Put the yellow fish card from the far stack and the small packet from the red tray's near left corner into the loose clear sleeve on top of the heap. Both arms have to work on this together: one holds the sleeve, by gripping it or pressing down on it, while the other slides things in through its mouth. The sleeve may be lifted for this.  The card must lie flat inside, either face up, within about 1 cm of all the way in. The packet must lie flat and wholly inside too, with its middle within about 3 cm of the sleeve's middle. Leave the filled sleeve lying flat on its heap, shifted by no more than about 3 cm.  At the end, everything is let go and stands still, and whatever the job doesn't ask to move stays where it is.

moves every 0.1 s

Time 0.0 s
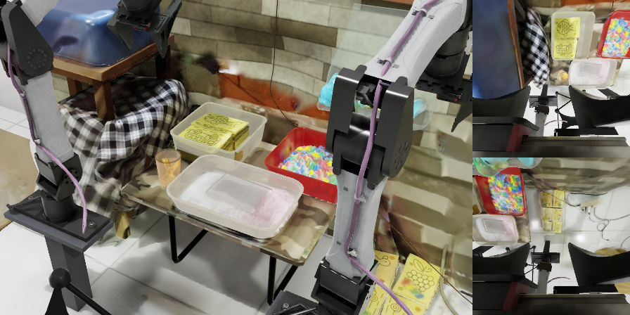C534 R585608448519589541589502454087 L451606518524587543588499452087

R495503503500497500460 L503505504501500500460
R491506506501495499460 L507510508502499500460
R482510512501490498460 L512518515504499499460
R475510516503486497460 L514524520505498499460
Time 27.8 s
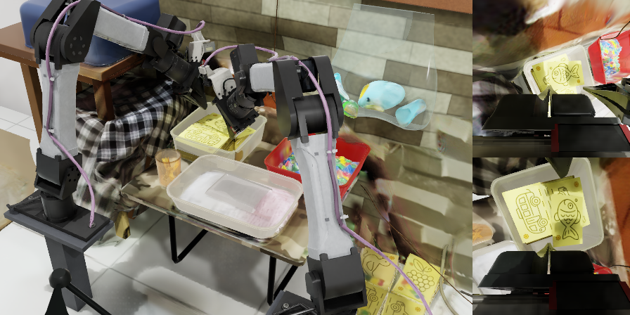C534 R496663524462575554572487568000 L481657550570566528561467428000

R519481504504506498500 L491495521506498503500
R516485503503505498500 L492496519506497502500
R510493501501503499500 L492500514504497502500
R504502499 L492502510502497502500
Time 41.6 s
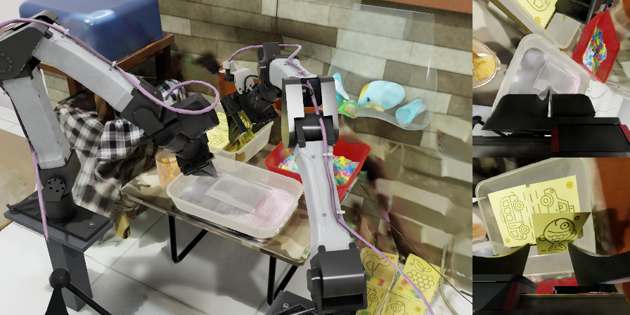C534 R503669535447576538567510573086 L488665484542568560586449497000

R499488506506496496500
R498488508506497498500
R496488509506497500500
R495489508504497502500
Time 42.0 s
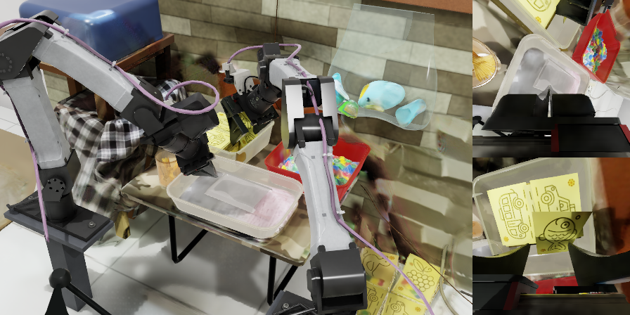C534 R504669534449577537567509574086 L488665484542568560586449497000

R495489507502497504500
R494489507502497504500
R495490507502498505500
R495491507503498505500
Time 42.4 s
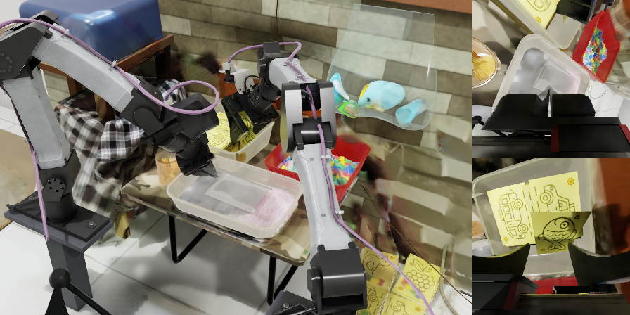C534 R504669535448578535567511574086 L488665484542568560586449497000

R495490506503498504500
R495491506503498504500
R495491506503498504500
R495491506503498504500
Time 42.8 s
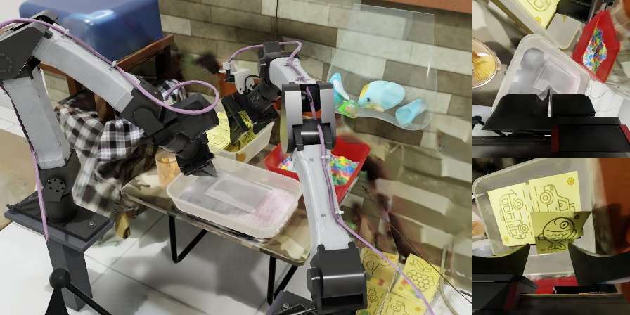C534 R504669535448578535567511574086 L488665484542568560586449497000

R495491506504498504500
R495491506504498503500
R495491505504498503500
R495491505504498503500
R495491505503498503500
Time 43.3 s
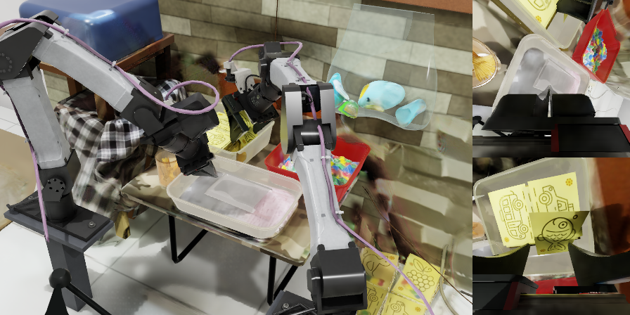C534 R504669535447577536566512574086 L488665484542568560586449497000

R495492503503498503500
R496492503503498502500
R496493501502498501500
R496493500
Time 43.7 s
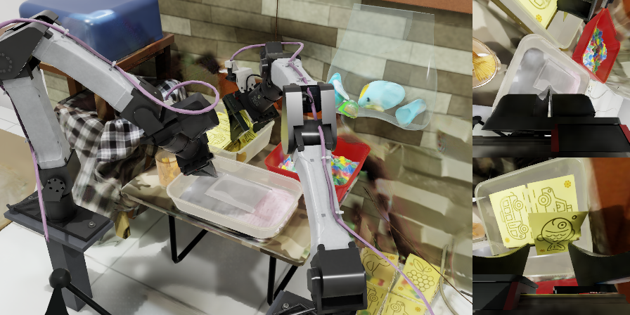C534 R504669536446576536566512574086 L488665484542568560586449497000

R496493500
R496493501
R496493501
R496493502
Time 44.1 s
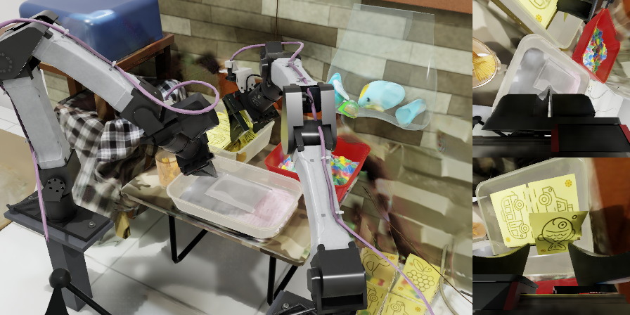C534 R504669536446576535566512574086 L488665484542568560586449497000

R496494502
R497495501
R497497500
R497497500
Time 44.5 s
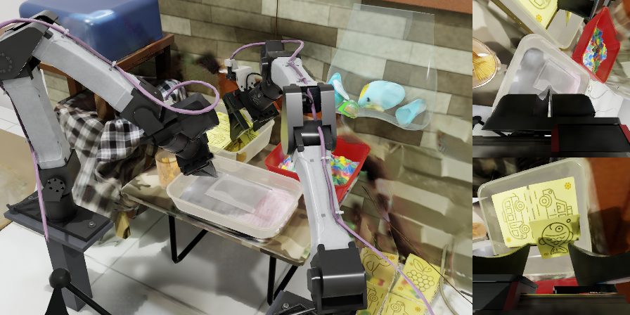C534 R504668536446576536566512575086 L488665484542568560586449497000

R498497500
R499495500 L501495501500500500530
R499492501502500500500 L501490502500500500530
R499487501 L502478504500501499520
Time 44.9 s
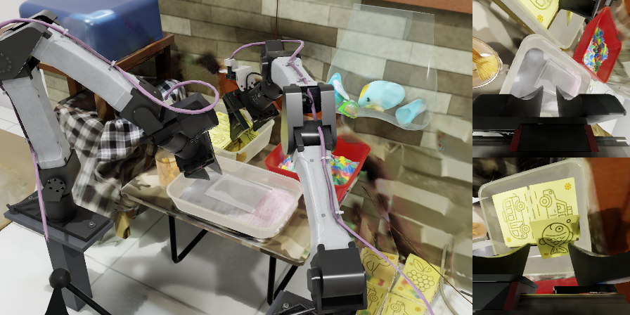C534 R504668536445576536565512575086 L487664484541569560587451497030

R500482501504500501500 L506465505500503498500
R502475501505500501500 L511457516500505494500
R503471497505501501500 L511456527501506493500
R508462489505501502500 L507467535501509494500
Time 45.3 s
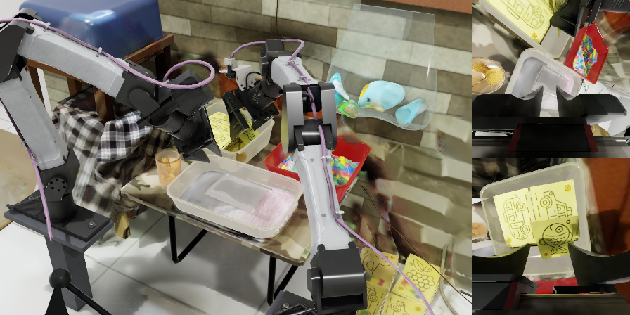C534 R503667536445575537565511575086 L487656489544567560585448496030

R512455483506501502500 L507473537501512495500
R516452481507502503500 L505480535501514496500
R522455478508503503500 L504485533501515497500
R526462473507503504500 L504487533500516497500
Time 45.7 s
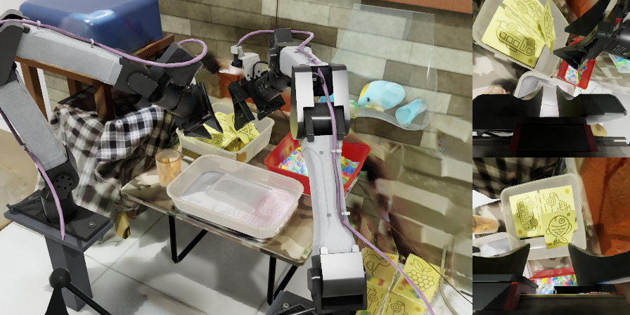C534 R507656531443571542566508575086 L488649505553563557581442489030

R526467470506503504500 L503489532500516497500
R527472467507503504500 L506493533500516496500
R527475464508503504500 L509497533500516496500
R528477460509502505500 L510500535500515496500
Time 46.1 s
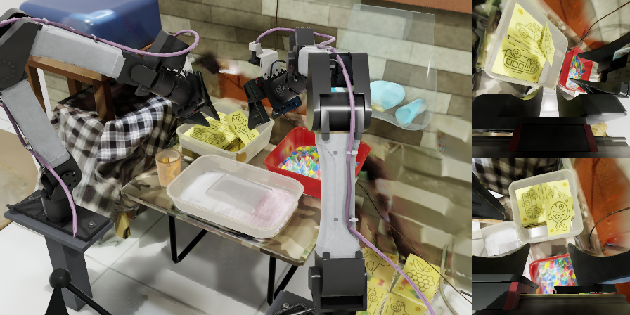C534 R516650521442565549568505573086 L486649518560561552577439482030

R520481471506501504500 L510497522500512496500
R515484476505501503500 L510497522500512496500
R510488481505501503500 L510497525500511495500
R511490479504501502500 L509499530501509496500
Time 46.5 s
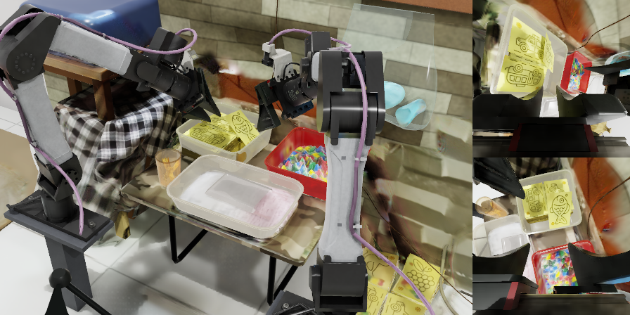C534 R520647515440560553568504573086 L486651526565559547574437477030

R512488483504501502500 L508499524500508496500
R508488488503501501500 L510498519501507497500
R505490492 L509497517501506497500
R503493493 L509498516501505497500
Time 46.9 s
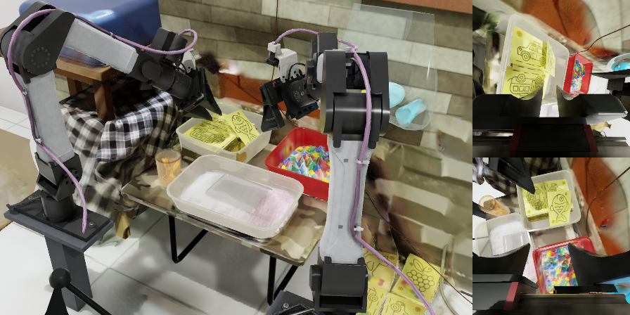C534 R522646513440559554569504573086 L487653531568559544572436473030

R503493493 L508498516501503497500
R504493493 L507498515500503497500
R504493493 L506497513500502498500
R503493495 L507498513501502498500
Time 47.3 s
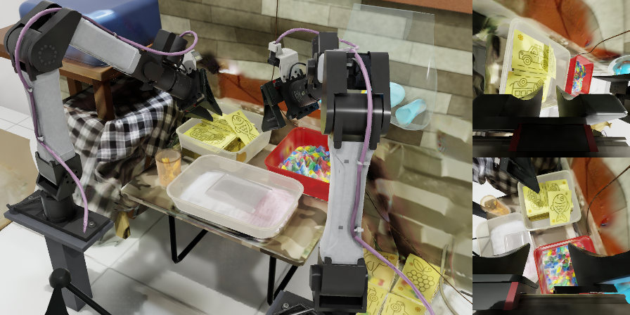C534 R522645512440558555569503573086 L488655533569558543571436472030

R502496497 L508498514501502498500
L507498513
L505497511
L505494510
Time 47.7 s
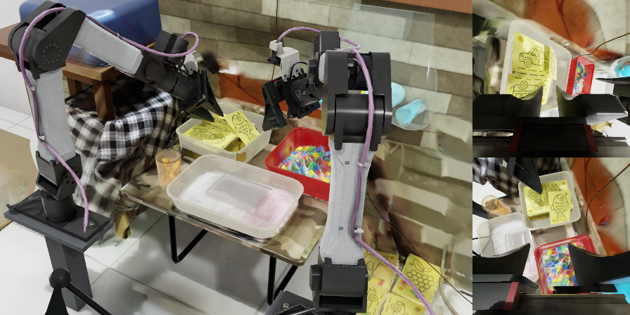C534 R523644511440558555569503572086 L488656534569558542571436472030

L505494509
L505494509
L505494509
L504496507
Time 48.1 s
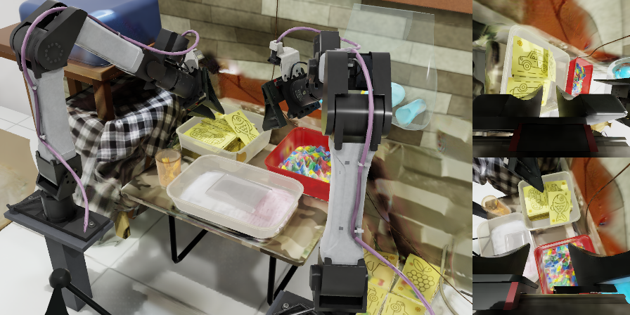C534 R523644511440558555569503572086 L489655536570557543570435471030

L502498504
L501499501
hold
hold
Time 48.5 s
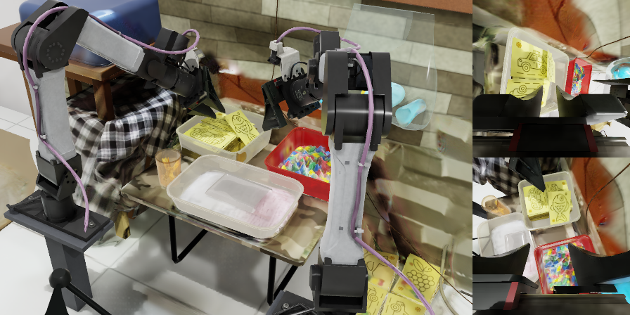C534 R523644511440558555569503572086 L489654537571557542570434471030

hold
L503502503
L505505504500500499500
L507509506
L508512505499501499500
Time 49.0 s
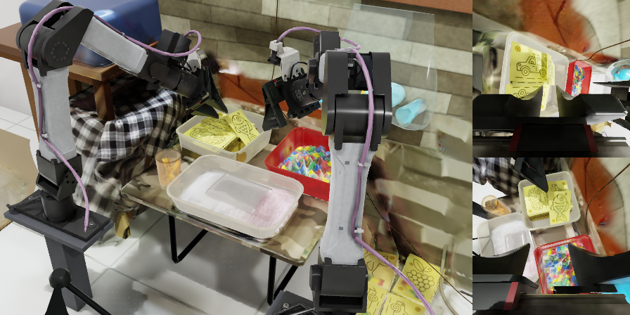C534 R523644511440558555569503572086 L491655538572555542569434470030

L506508503
L506506502
L507504503
L506503502
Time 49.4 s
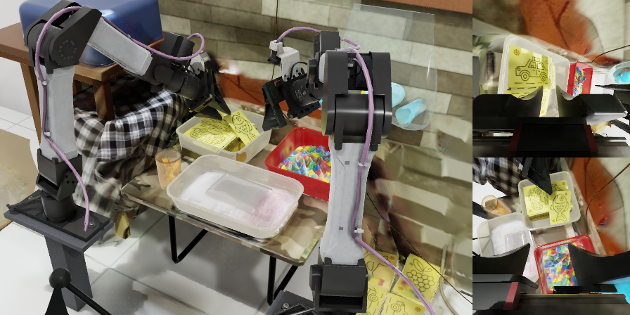C534 R523644511440558555569503572086 L493658540572555542568434469030

L506505500
L507505500
L508504500
L509505499
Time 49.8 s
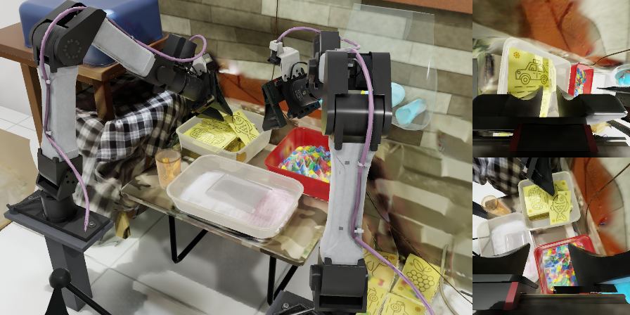C534 R523644511440558555569503572086 L494659542572555542568434469030

L509505500
L507503499
L505502497
L504501496
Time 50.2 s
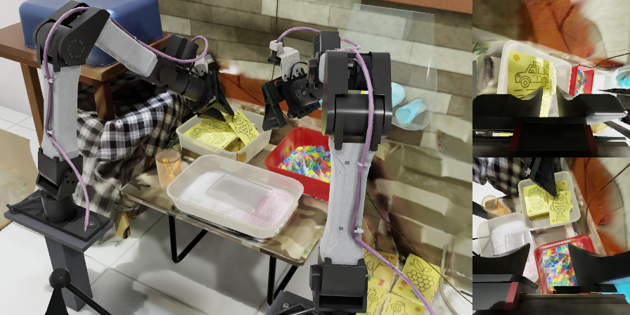C534 R523644511440558555569503572086 L495660543572555542568434469030

L504501496
L504501496
L503501497
L501501499
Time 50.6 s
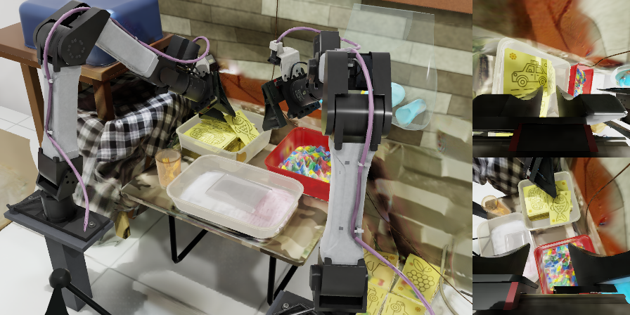C534 R523644511440558555569503572086 L496660542573555541568433470030

hold
hold
hold
hold
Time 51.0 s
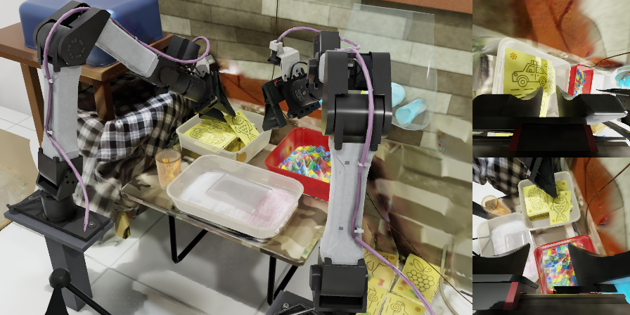C534 R523644511440558555569503572086 L496660542572555542568433470030

L500501499500500499471
L500501499500500499471
L499502499499500500488
L497506498
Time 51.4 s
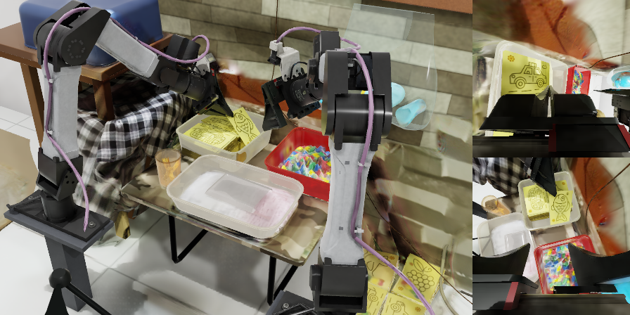C534 R523644511440558555569503572086 L497658542574553542567432470002

L497506498
L497506498
R501500499 L497506498
R500500498 L497506498
R500498491502498500500 L497504498
R499495484503497500500 L497503498
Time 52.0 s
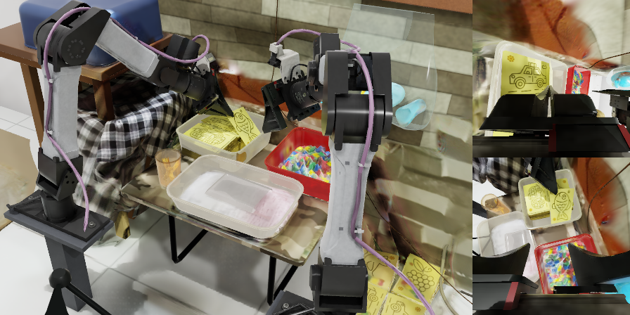C534 R523645509440558555569503572086 L497658542574553542566431470002

R499491476505495501500 L497498499501501501499
R497486472508493501500 L498492499502501500499
R496486469508492501500 L498481499503501499499
R495488468508492501500 L498471498503501499499
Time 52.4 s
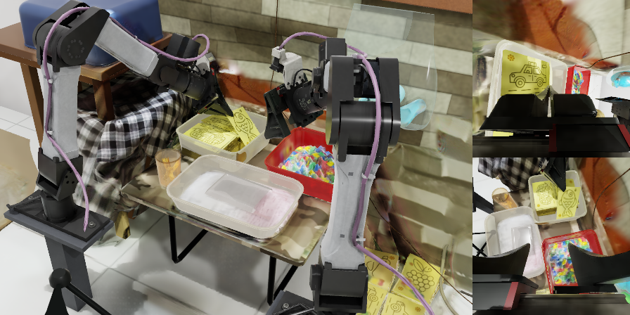C534 R523642500437555555566499576086 L497658542573555541567432471002

R495489468507491501500 L500458499
R496490468507491501500 L503448501503501499500
R496492475506492501500 L505440499502500494500
R496494480504493501500 L508431496503499488500
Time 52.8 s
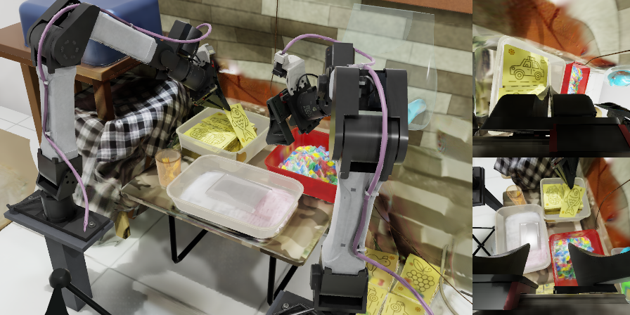C534 R523639491434551555561494579086 L495653540570561538571434475001

R496498489502495501500 L507432486500497481500
R497500494501497501500 L506437478496496476500
R497500496 L503452466493496475500
R498500497 L499472454489497477500
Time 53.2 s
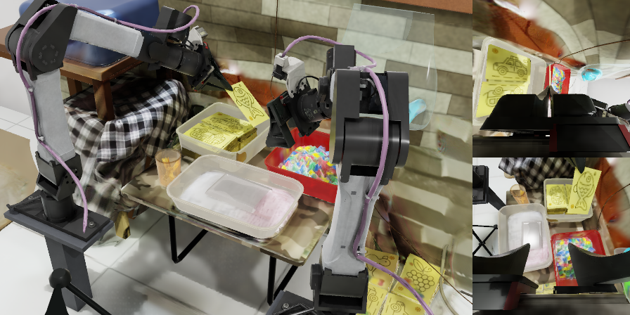C534 R522639489432550554559493580086 L496637535578546542558422478001

R498498498 L499484462489499483500
R498498498 L498490462490499485500
R499499499 L497491460492499485500
L497492458493499486500
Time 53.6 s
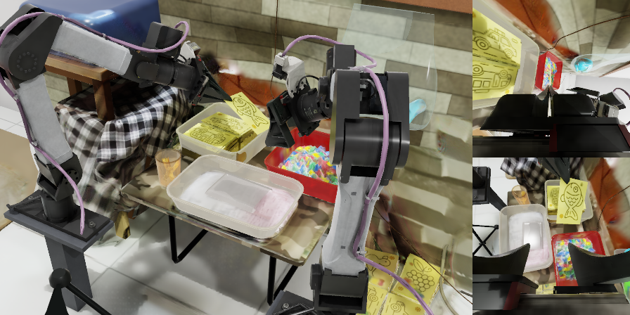C534 R522639489432549554558492581086 L496638521583540538548414486001

L497490464494498486500
L496491471495497487500
L495493475495496489500
L496492480495497490500
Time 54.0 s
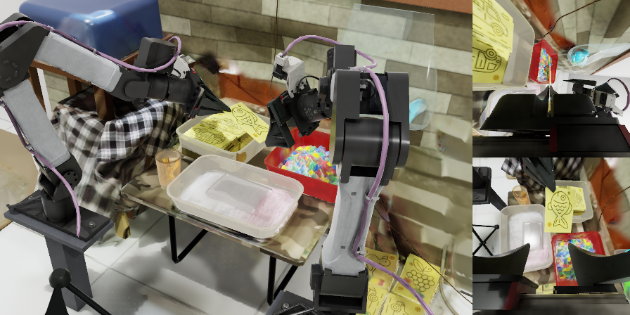C534 R522639488431549554558492581086 L495639511586534537540409490001

L497490484497497491500
L497489489498497492500
L497489490498498493500
L497489491499498493500
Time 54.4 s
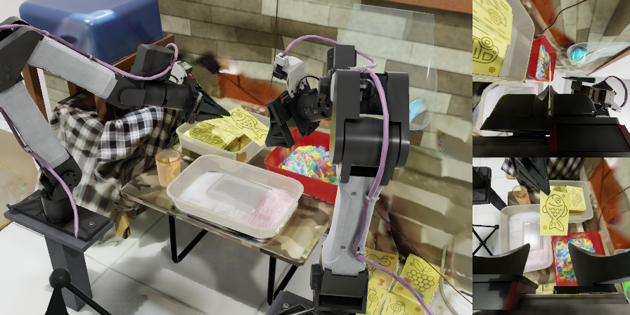C534 R522639488431549554558493581086 L495640508586533538538408493001

L497489490499498493500
L498489490499499492500
L498489490499499492500
L498490492499499493500
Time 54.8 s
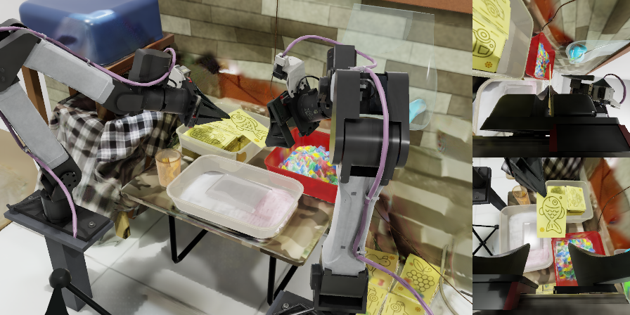C534 R522639488431549554558493581086 L495641505587531538535407495001

L497489494499499494500
L498488497500499494500
L498487497501499495500
L498488497501500495500
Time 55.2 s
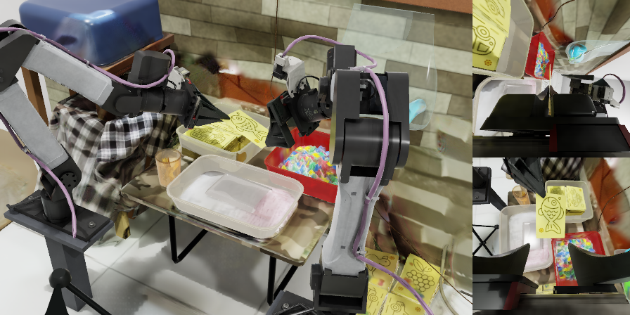C534 R522639488431549554558492581086 L494640505587530539534406495002

L498488497501500495500
L499491498500500496500
L499496498
L500498499
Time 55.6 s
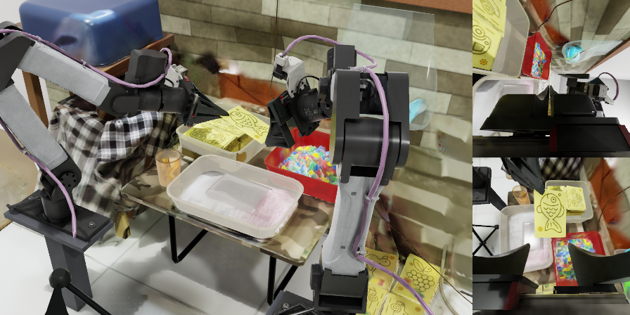C534 R522639488431549554558492581086 L494638504588527540531405495002

hold
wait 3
R497501502
R494503505
R491505508
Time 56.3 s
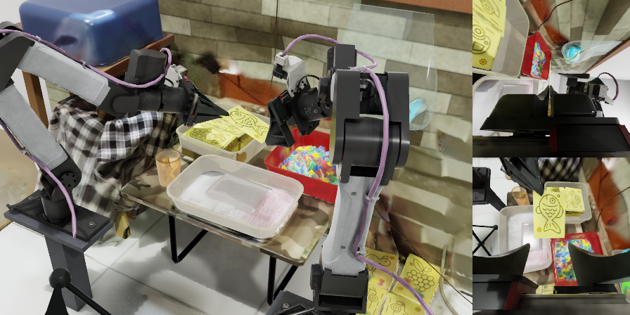C534 R522638489431548555558491581086 L494638504588527540531405496002

R488508510498502500500
R489511507496502500500
R491513507494502500500
R493512508494502500500
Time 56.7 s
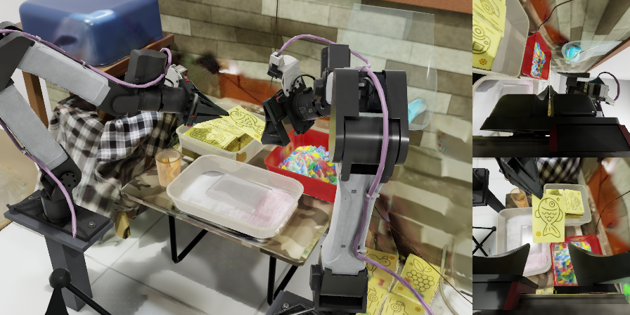C534 R519640491431548555558491581086 L494638504588527540531405496002

R494509508496502500500
R495504510497501501500
R495502512497501501500
R495502513497500502500
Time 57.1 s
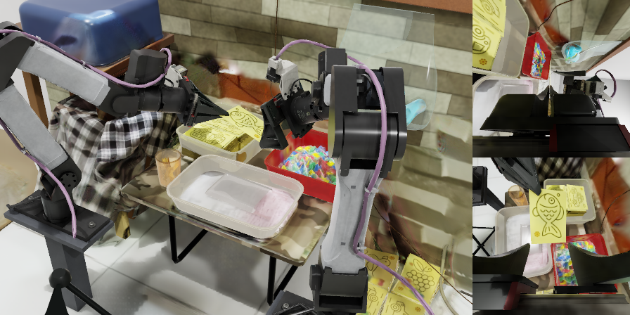C534 R519642492432550553559494581086 L494638504588527540531405496002

R495498512497500502500
R494496509496499504500
R493496508494498506500
R493497507492497507500
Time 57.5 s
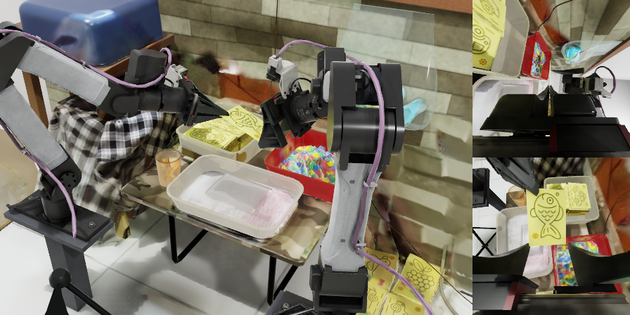C534 R518644493430551549558501582086 L494638504588527540531405496002

R492498506492496508500
R494497507493496507500
R496496507494497507500
R496495507497498505500
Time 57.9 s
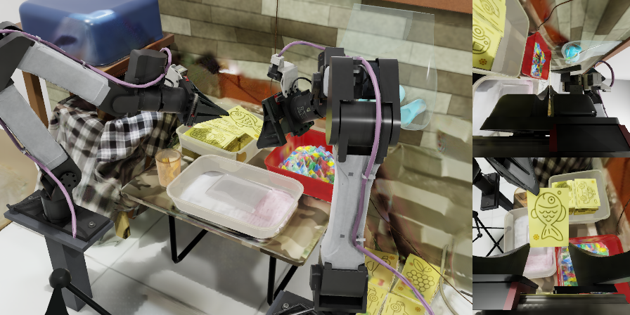C534 R517645493426552543555510583086 L494638504588527540531405496002

R496494506500498504500
R497494506
R497494506
R497494506
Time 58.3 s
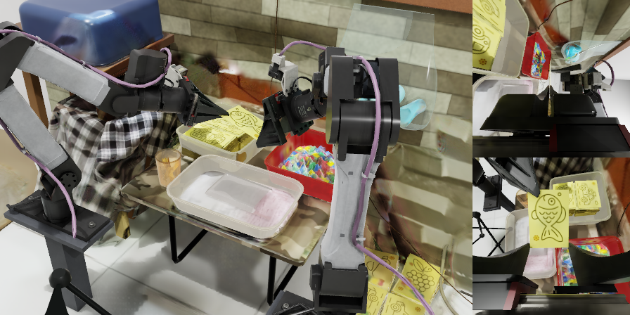C534 R517645494425550542554512583086 L494638504588527540531405496002

R498495505
R499498503
hold
hold
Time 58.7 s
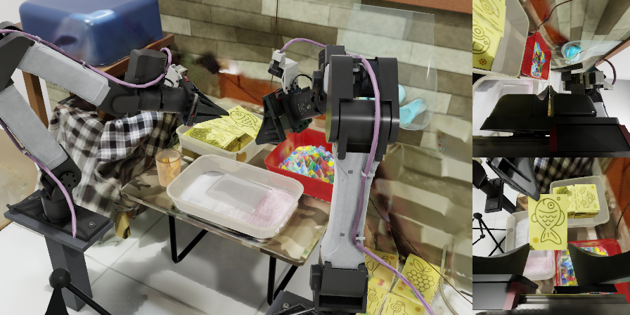C534 R516644495423549542553512584086 L494638504588527540531405496002

hold
hold
hold
R500500500499501500460
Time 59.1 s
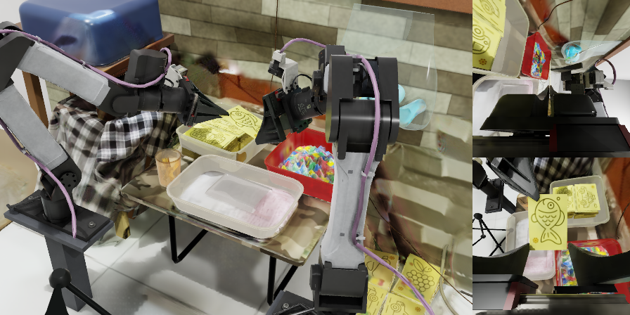C534 R516644495423549542553513584084 L494638504588527540531405496002

R500500500499501500460
R501500501500501499460
R501500501500501499460
R501500501500501499460
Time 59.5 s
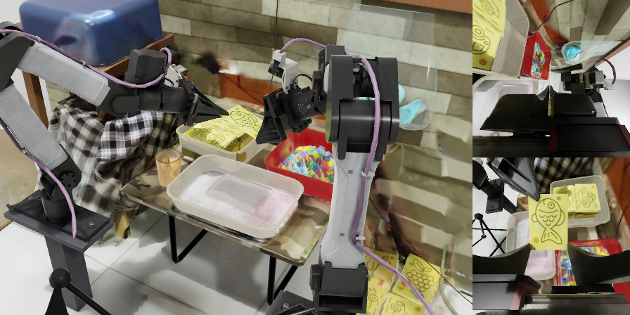C534 R516644495423549542553513584082 L494638504588527540531405496002

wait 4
L500500500500500500526
L500500500500500500526
L500500500500500500517
hold
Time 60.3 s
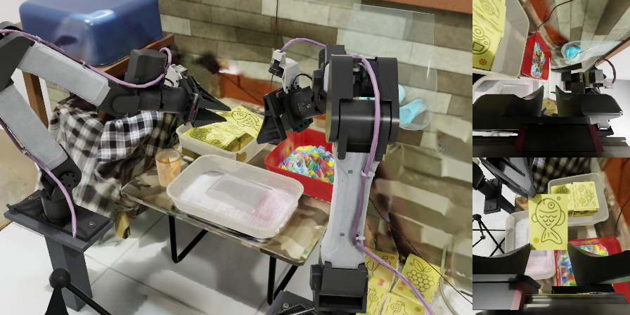C534 R517644495425550543555513582082 L494638504588527540531405496026

R498500499
R498500499
R498500499 L499500499
R498500499
R502500496 L493498497
R506501494 L488495495
R511501488500498499490 L483497491500500502500
